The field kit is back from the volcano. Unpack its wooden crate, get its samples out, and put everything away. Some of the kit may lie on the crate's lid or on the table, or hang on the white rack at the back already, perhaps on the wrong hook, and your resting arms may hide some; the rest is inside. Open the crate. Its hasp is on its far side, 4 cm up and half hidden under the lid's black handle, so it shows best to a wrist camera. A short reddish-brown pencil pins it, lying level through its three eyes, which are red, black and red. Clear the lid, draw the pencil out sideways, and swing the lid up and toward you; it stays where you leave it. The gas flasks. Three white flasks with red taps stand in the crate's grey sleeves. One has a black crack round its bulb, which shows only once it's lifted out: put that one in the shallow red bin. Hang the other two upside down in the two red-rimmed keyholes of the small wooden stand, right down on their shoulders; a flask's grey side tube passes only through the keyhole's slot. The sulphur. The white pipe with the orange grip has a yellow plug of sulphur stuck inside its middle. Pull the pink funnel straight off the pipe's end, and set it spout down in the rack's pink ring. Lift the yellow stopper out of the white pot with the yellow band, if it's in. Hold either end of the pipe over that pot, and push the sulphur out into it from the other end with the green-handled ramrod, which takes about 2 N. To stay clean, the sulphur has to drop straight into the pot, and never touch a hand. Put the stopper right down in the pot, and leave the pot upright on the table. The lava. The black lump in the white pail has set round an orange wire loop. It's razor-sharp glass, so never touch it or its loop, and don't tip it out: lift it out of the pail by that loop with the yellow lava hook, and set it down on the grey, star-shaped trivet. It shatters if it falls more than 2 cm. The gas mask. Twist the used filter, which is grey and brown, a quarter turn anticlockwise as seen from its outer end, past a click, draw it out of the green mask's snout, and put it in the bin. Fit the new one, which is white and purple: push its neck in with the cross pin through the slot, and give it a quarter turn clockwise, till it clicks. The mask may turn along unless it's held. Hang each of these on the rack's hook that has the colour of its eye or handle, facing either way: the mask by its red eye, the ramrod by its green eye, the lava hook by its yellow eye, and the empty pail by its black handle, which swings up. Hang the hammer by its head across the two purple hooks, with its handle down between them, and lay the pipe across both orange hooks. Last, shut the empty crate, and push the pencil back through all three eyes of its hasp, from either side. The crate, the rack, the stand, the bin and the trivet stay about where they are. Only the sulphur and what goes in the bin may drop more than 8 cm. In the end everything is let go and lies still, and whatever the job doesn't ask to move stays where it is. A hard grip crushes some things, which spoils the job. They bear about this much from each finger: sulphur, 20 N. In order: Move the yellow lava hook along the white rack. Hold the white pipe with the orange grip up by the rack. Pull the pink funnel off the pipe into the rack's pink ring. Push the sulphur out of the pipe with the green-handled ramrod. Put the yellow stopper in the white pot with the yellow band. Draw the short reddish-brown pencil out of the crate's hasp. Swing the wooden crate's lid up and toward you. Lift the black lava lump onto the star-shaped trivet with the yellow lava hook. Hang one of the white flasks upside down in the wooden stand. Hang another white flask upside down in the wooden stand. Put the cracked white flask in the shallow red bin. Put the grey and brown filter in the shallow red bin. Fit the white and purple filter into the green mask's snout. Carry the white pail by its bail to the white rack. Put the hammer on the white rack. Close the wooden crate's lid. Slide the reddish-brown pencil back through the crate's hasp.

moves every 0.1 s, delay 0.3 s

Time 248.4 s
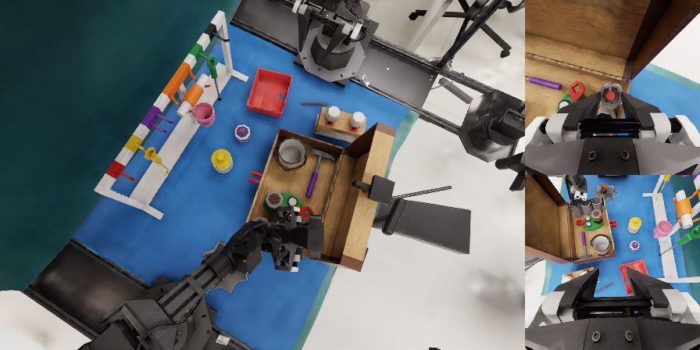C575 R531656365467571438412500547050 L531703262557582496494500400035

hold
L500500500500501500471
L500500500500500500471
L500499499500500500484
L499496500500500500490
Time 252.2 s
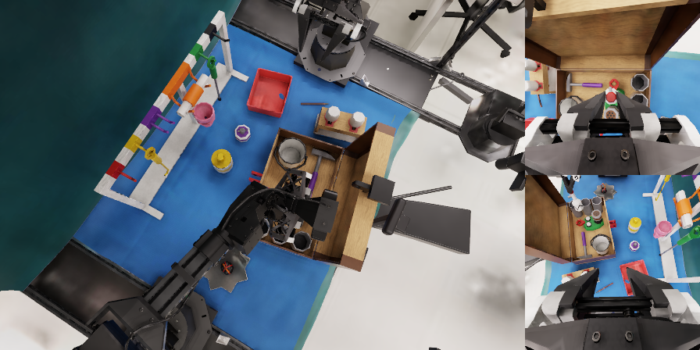C575 R531656365467571438412500547050 L529679279551586502472518406017

L488504551513514507490
L487505552514514507490
L487506552514514507490
L487508552514513507490
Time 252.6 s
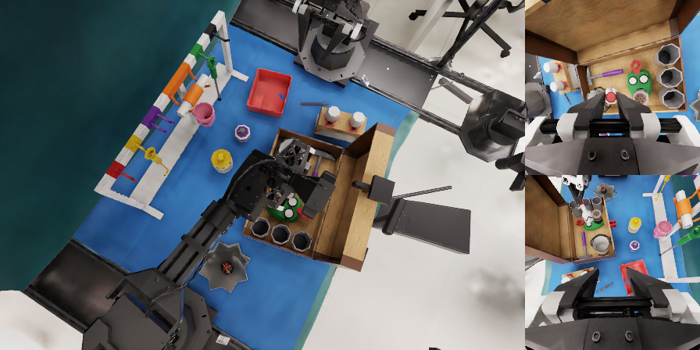C575 R531656365467571438412500547050 L526678298545589509450533420017

L487509551514513507490
L487510552514513507490
L487510552514514507490
L487512553514514507490
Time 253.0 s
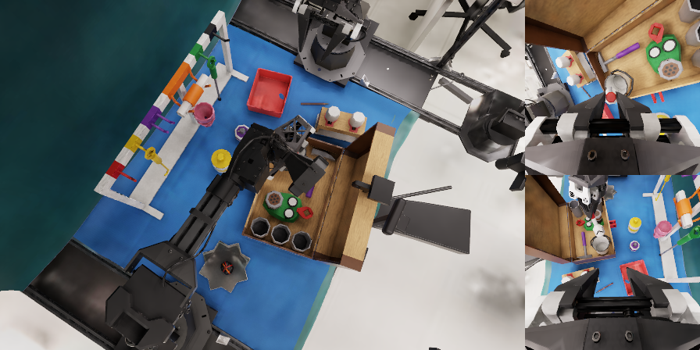C575 R531656365467571438412500547050 L524678314541590516436541435017

L487512552514513507490
L486513552514513506490
L486514552514514506490
L486515552514514506490
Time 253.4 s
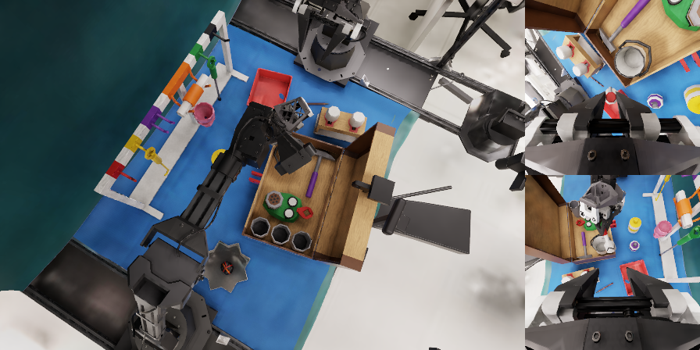C575 R531656365467571438412500547050 L521682333537589526420545460017

L486514553515513506490
L486515552515513506490
L486514551515513506490
L488522538511509505490
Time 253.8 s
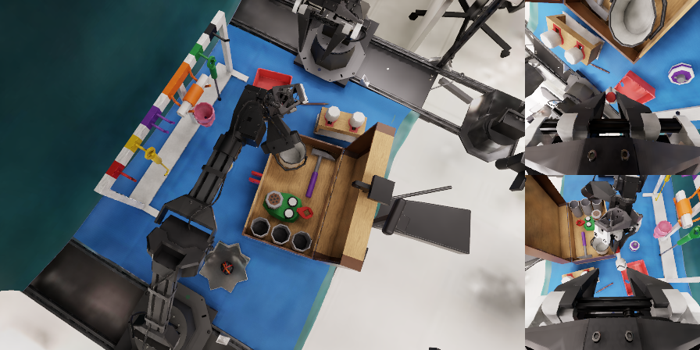C575 R531656365467571438412500547050 L519687350537586534411544485017

L489528526507505503490
L492533514503502501490
L495532507
L494534503
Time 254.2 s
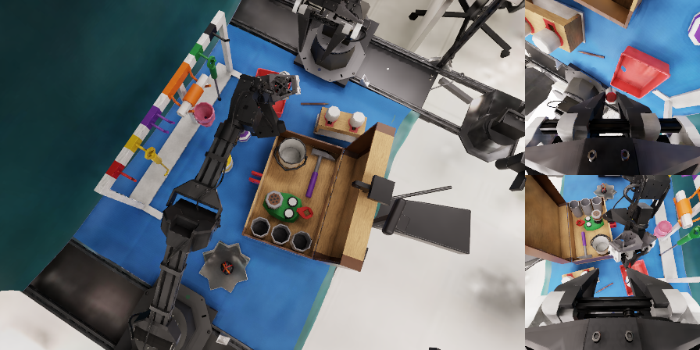C575 R531656365467571438412500547050 L516694365537583542408539505017

L494537501
L494527500
L494514500
L495504500
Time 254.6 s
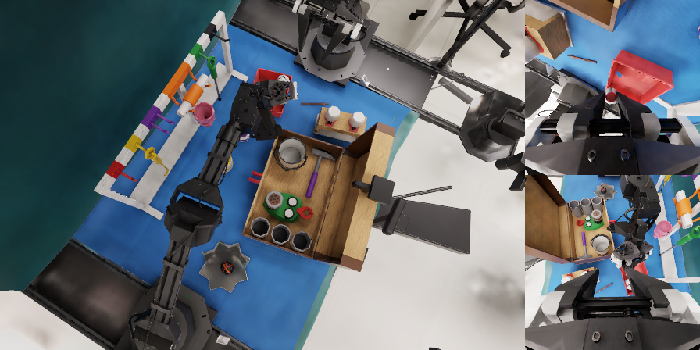C575 R531656365467571438412500547050 L516705368538582544408539507017

L494504499
L494504499
L494503500
L495500501500500501515
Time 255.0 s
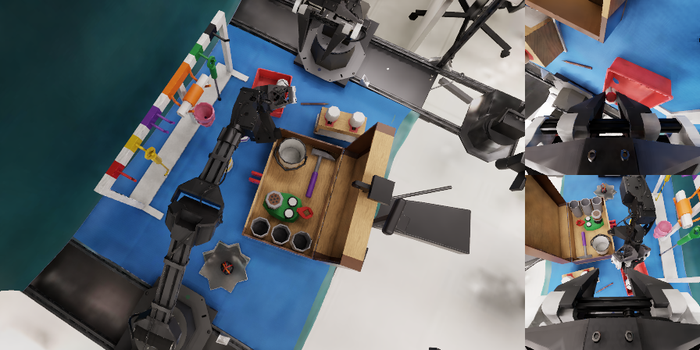C575 R531656365467571438412500547050 L516709368538582544408539507017

L495499501500500500515
L496499501500500500511
L498499500
L500497500
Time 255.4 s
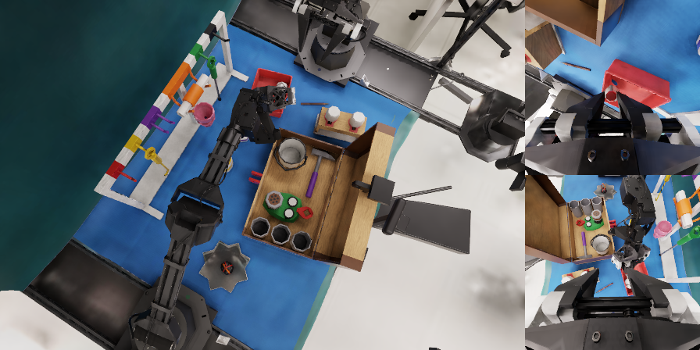C575 R531656365467571438412500547050 L515710368537582543408538507025

L501497500
L501496500
L501497500
L501497500
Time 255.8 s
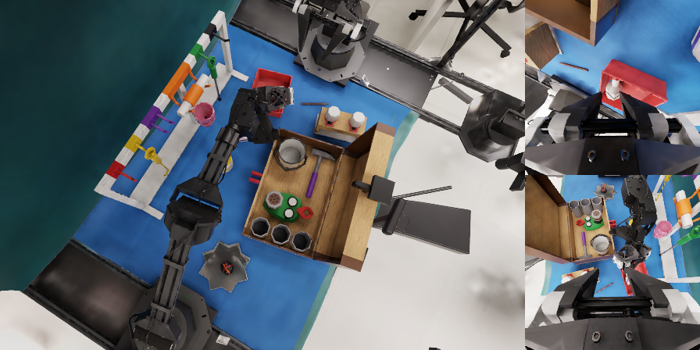C575 R531656365467571438412500547050 L514711368537583543408538507031

L501497500
L501497500
L501497500
L501497500
L501497500
L501497500
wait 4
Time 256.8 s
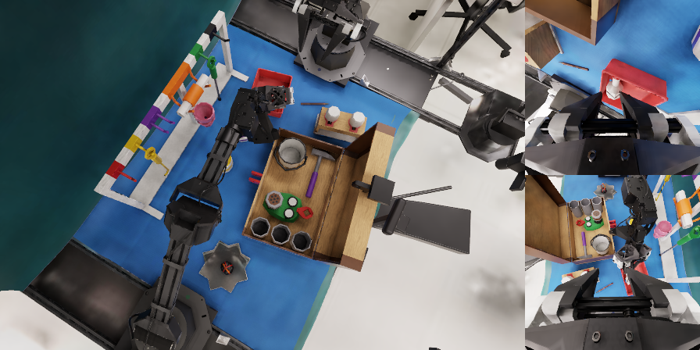C575 R531656365467571438412500547050 L514710368537582543408538507031

L496490494
L490480490
L488472487
L485471486
L482478478495493497500
L480483470491487493500
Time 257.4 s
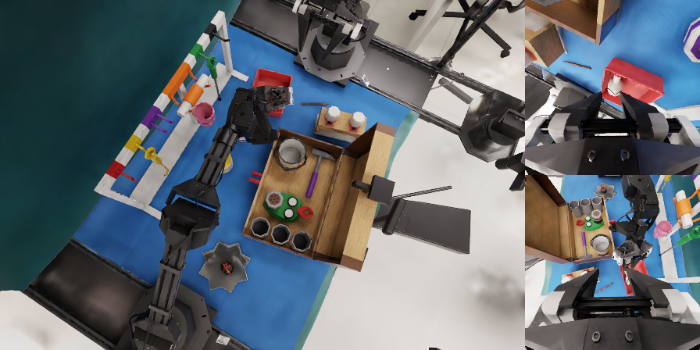C575 R531656365467571438412500547050 L513707366537582543408538507031

L481486464488483490500
L482489462488482489500
L482490462488482489500
L482491462487482489500
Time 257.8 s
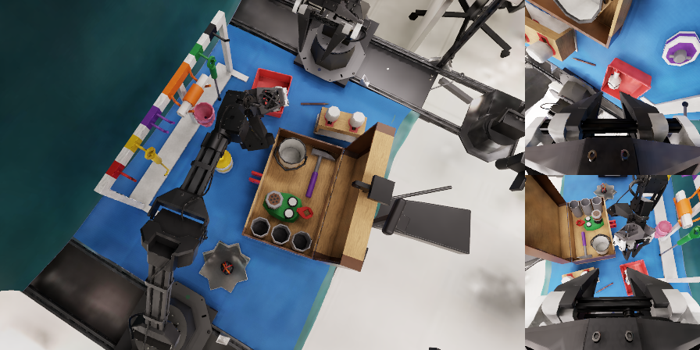C575 R531656365467571438412500547050 L509696356538583541410543497031

L481491462487482490500
L481492462487482490500
R494510479505499498500 L482493462486482489500
R488520458511498495500 L482494462486482489500
